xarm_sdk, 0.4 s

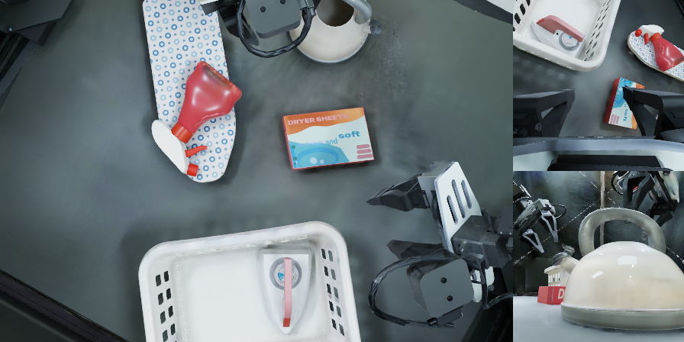R -66 -59 144, 21 43 -88, -73 67 16, 61. L 90 173 161, 27 -57 -78, -56 -75 36, 59. Camera 149 23 759, -6 -3 -100, -48 88 0
right.set_servo_cartesian([-66.3, -58.6, 144.0, 169.9, 27.1, -137.0])
right.set_gripper_position(850)
left.set_servo_cartesian([90.4, 173.1, 161.4, 155.1, -31.3, -23.2])
left.set_gripper_position(823)

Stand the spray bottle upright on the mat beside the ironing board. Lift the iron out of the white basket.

right.set_servo_cartesian([-18.8, -75.0, 140.1, 168.4, 15.1, -151.8])
left.set_servo_cartesian([136.9, 158.5, 168.2, 159.0, -20.7, -9.2])
left.set_gripper_position(672)
